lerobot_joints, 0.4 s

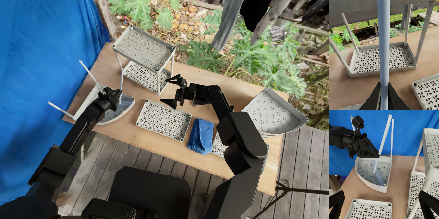R joints -65 21 79 -45 -44 60 -19, 544 -11 267, 3 97 -22, 100 -3 0, 99. L joints 13 -27 -17 89 25 -9 -22, 525 215 196, 88 -35 -33, -40 -91 -10, 8. Camera 191 -90 1026, 33 8 -94, 21 -98 -1
{"right_j1.pos": -65.2, "right_j2.pos": 20.5, "right_j3.pos": 79.4, "right_j4.pos": -44.7, "right_j5.pos": -44.3, "right_j6.pos": 60.1, "right_j7.pos": -18.9, "right_grip.pos": 99, "left_j1.pos": 13.1, "left_j2.pos": -27.3, "left_j3.pos": -17.4, "left_j4.pos": 88.8, "left_j5.pos": 24.6, "left_j6.pos": -9.3, "left_j7.pos": -22.4, "left_grip.pos": 8}

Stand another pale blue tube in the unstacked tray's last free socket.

{"right_j1.pos": -65.2, "right_j2.pos": 20.5, "right_j3.pos": 79.4, "right_j4.pos": -44.7, "right_j5.pos": -44.3, "right_j6.pos": 60.1, "right_j7.pos": -18.9, "right_grip.pos": 100, "left_j1.pos": 12.7, "left_j2.pos": -21.1, "left_j3.pos": -16.8, "left_j4.pos": 84.7, "left_j5.pos": 20.8, "left_j6.pos": -4.8, "left_j7.pos": -9.6, "left_grip.pos": 0}
